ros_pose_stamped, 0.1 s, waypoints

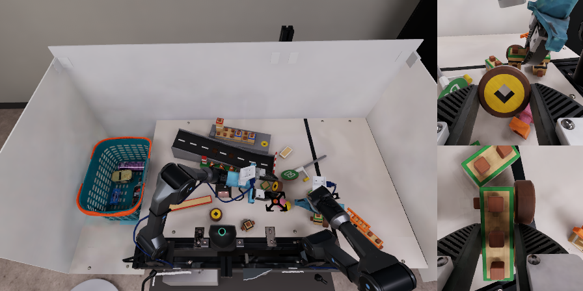R 139 -333 61, 21 -31 -93, -22 -94 26, 31. L 214 -167 96, -12 -98 -18, -99 13 -1, 51. Camera -196 35 1006, 56 2 -83, 0 -100 -2
right_pose: {position: {x: 0.1392, y: -0.3332, z: 0.0611}, orientation: {x: 0.977, y: -0.093, z: 0.123, w: 0.146}}
right_gripper: {position: 0.0312}
left_pose: {position: {x: 0.2140, y: -0.1674, z: 0.0959}, orientation: {x: 0.506, y: -0.578, z: 0.426, w: 0.478}}
left_gripper: {position: 0.0515}

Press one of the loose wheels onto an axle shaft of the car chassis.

right_pose: {position: {x: 0.1391, y: -0.3348, z: 0.0573}, orientation: {x: 0.978, y: -0.093, z: 0.118, w: 0.148}}
right_gripper: {position: 0.0000}
left_pose: {position: {x: 0.2146, y: -0.1670, z: 0.0958}, orientation: {x: 0.507, y: -0.577, z: 0.424, w: 0.479}}
left_gripper: {position: 0.0111}
